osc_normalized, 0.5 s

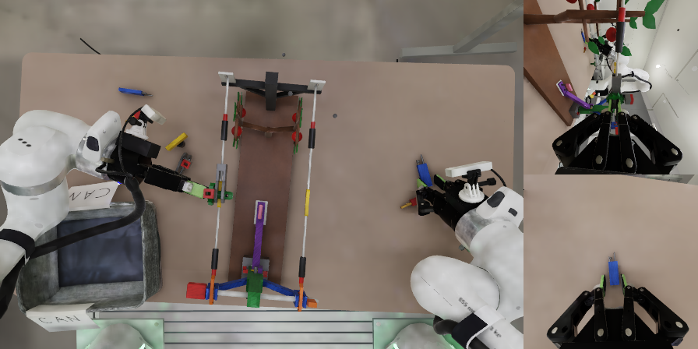R 450 -379 26, 48 12 -87, 25 -97 1, 37. L 441 119 208, -35 -93 3, 0 4 100, 10. Camera 455 -8 852, 2 2 -100, -1 -100 -2

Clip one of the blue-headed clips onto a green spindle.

[0.023, 0.005, -0.041, 0.008, 0.002, -0.010, 1.00, 0.000, 0.000, 0.000, 0.000, 0.000, 0.000, 1.00]
